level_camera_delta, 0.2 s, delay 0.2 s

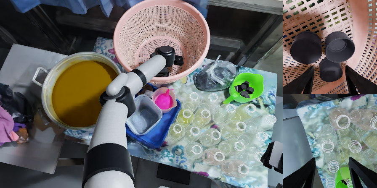R 316 645 -11, -5 100 -6, -89 -2 45, 48. L -13 888 394, -11 99 -13, 15 -11 -98, 47. Camera 919, -10 95 31, 99 10 0

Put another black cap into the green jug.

R500500500500500500501 L500502502501500500502
